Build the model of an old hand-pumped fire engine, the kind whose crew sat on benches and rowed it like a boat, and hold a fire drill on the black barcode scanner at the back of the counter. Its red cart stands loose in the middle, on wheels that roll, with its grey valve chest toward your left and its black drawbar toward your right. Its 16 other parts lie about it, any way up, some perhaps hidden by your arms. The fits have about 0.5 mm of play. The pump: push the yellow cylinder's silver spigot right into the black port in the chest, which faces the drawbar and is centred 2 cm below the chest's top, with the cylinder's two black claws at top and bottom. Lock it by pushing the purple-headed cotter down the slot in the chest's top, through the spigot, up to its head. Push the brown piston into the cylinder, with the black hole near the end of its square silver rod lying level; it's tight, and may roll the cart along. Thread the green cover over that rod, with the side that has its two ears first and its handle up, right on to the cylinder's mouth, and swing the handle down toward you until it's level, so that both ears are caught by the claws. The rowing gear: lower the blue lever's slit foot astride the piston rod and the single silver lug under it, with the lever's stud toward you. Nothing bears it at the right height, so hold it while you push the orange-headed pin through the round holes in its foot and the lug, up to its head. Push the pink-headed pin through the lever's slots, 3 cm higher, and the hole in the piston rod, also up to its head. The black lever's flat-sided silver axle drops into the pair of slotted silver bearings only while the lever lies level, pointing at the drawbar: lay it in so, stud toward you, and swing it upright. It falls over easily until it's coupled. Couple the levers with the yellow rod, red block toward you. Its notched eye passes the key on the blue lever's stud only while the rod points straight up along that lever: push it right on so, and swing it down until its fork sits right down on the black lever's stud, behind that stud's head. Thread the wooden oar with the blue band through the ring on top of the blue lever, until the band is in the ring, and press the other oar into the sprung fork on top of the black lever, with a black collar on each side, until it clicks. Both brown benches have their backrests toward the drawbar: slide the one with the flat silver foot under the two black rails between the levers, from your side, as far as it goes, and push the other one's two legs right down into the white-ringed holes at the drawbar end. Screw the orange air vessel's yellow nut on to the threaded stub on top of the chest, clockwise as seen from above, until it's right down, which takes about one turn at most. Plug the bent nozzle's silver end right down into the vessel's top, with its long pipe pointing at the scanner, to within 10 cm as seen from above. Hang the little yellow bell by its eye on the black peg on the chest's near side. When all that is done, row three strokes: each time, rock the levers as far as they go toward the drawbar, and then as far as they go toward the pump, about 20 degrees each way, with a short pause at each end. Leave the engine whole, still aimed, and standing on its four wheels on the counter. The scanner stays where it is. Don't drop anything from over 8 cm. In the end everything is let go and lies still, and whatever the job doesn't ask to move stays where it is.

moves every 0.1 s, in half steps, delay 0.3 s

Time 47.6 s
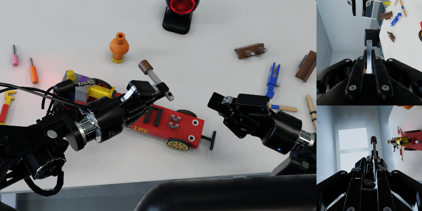C563 R552659329410505542501600490019e661623287 L532663337582512557505401514010e435619275

Re504514484 L514498499
R500504498
hold
R500496502
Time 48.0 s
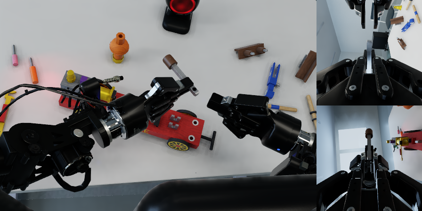C563 R551659329409505542501600491019e661624286 L541660338583505556499401510010e439626279

hold
hold
hold
hold
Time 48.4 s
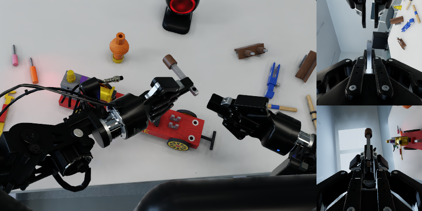C563 R551659329410505542500599490019e661625285 L541660338583505556499401510010e439626279

hold
R485500509504500498500
R468500519507498495500
R462498520506496497500
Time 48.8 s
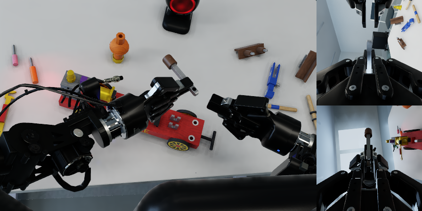C563 R552659329410505542500599490019e661625285 L541660338583505556499401510010e439626279

R462494518e480540502
R471498513e485542491
R482502504
R490504501498500502480
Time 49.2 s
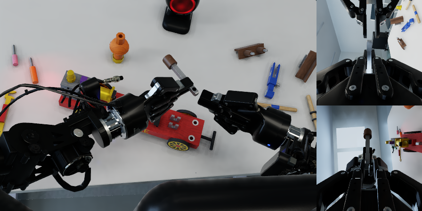C563 R546660332409506541504600493019e659628288 L541660338583505556499401510010e439626279

R496498502500500502480
R500500502500500500490
R500500500500500500490
R500500500500500500490
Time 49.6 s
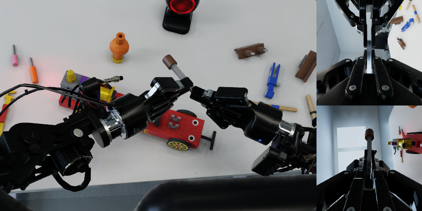C563 R543659333409505541503600493010e657633287 L541660338583505556499401510010e439626279

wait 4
L500498500500500500514
L500498500500500500512
L500500500500500500509
hold
hold
hold
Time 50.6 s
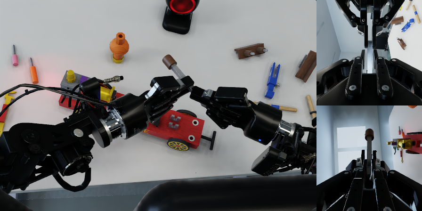C563 R543659333409505541503600493010e657633287 L541660338583505556499401510019e439626279

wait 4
L479498488
L458498474
R494518503513498489490 L435510482495492514500
R487534507526494476490e488520501 L424518495491484527500e463452448
R483540510539490468490e483516510 L425520511488480539500e470444455
R483542510546488464490 L428522517485478547500
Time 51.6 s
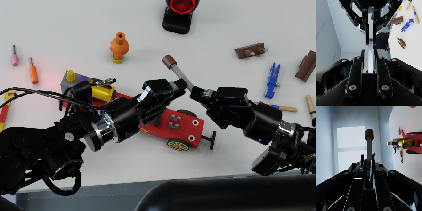C563 R543660333409506541504600495010e656633288 L536660335583506556500401511020e436623276

R483540510550482461490 L436514520485478551505
R481532510552480461490 L444506523487478549505
R483530510552478461490 L450506523487482549507
R483530510552476463490 L452506522485484551500
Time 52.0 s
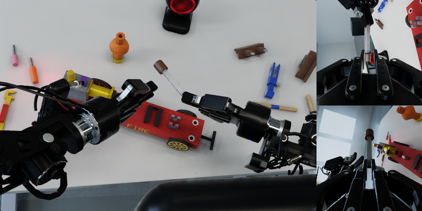C563 R540669335409517537528593525010e653635291 L521666337567536565527407524021e431613269

R483530512554472465490 L456502522483484551506
R483532510552470465490 L462500522483486549500
R483534510552470465490 L462502524481486548506
R481532510551468467490 L458506524479486550500
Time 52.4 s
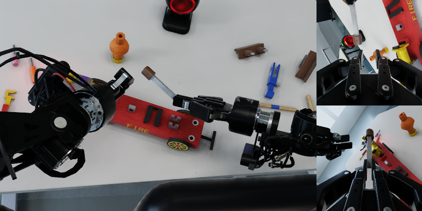C563 R537677337410531531543565562010e649632298 L508671341537566566554427542028e433605275

R483532510543468472490 L454494536483490553500
R483532510538470476490 L454488544483492551500
R485530507530476481490 L454494540484494545500
R488528503523482486490 L454502538484494543500
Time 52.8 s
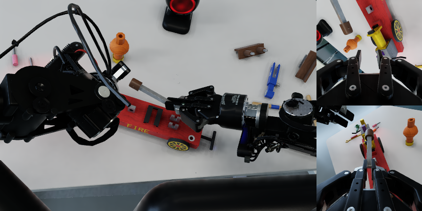C563 R534685338413543524538527589010e644629305 L497676342503585552568460561034e446592291

R490534503513490491490 L457514530485494533500e610468529
R490542503504494496490 L465520531490498525500
R490544499 L476530524497500514500
R492548495 L485538515
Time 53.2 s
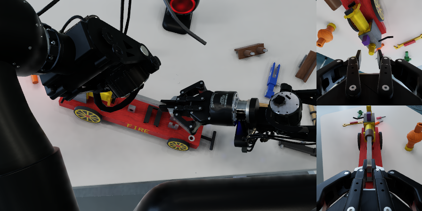C563 R532692340416550520526504596010e638628309 L486678347473589537571492570035e469576300

R494528495 L490528503e519510510
R496510496 L496512500e518498502
R498500496 L502498502
L502496504
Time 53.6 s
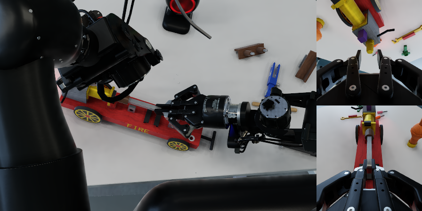C563 R531699341416551520524502597010e634632310 L482683352465587535571500570035e478578304

L502496504
L502496502
hold
hold
hold
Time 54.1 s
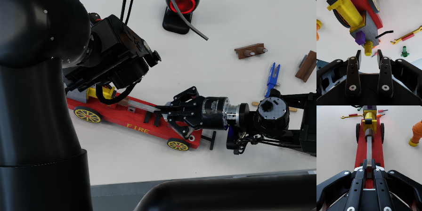C563 R531701340416551519524503597010e634633309 L481685351465587535571500571035e480578305

hold
L495514508
L489528513
L485536511
L485536507e525516510
L489528505e531508509
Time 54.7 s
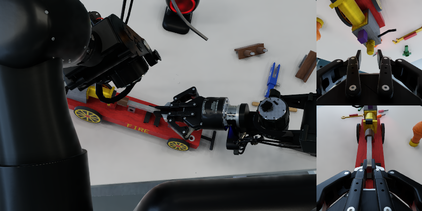C563 R531701340416551519524503597010e634633309 L481685353465587536571499570035e481578305

L493518505
L500508504500500500465
L498506498498500500465
L498504496498500500478
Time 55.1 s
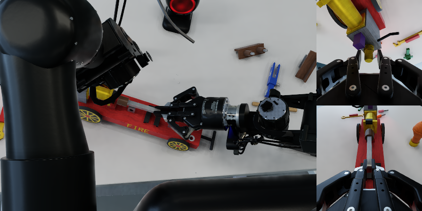C563 R531701340416551519524503597010e634633309 L478691355465587535571500571035e483582307

L498504496498500498480
L500504496498500498480
L500504496498498500480
L500504496
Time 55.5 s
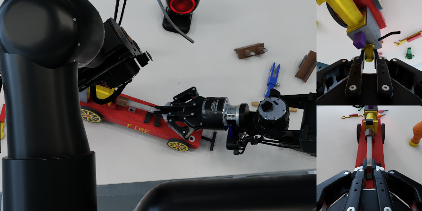C563 R531701340416551519524503597010e634633309 L478691356465587535571500570020e484582307

L500504498
L500504496
L500504496
L500504496
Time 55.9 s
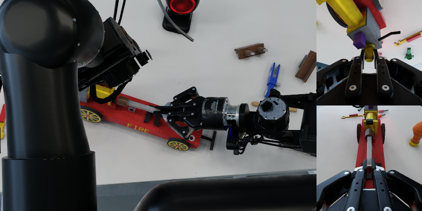C563 R531701340416551519524503597010e634633309 L478691356465587535571500571020e484582307

L500504496
L500504496
L500504498
R494500503502502500490 L500504498
R487500507502504500490 L500504496
R488500503 L500504496
R492500501 L500504496
R494500503 L500504496
R491500505 L500504496
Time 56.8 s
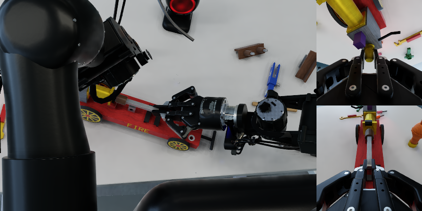C563 R530701341416550521525502597010e633633310 L478691356465587535570500571020e484582307

R489500505 L500504496
R489500505 L500504496
R489498505 L500504496
R489496505 L500504496
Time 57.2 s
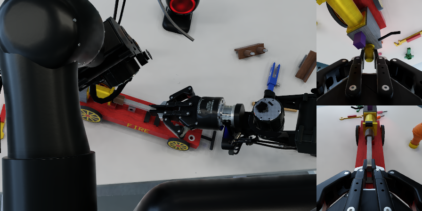C563 R528701341416550521525502597010e632634310 L478691356465587535570500571020e484582307

R489496505 L500504496
R485496507 L502504496
R500500500 L504504496
R500500500 L508504497
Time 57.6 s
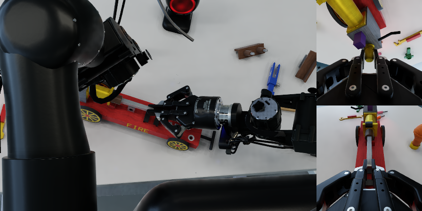C563 R527701341416551521525502597010e630634310 L477691356464587535570500571021e484582307

L508504497
L506504497
L506504497
L506504497
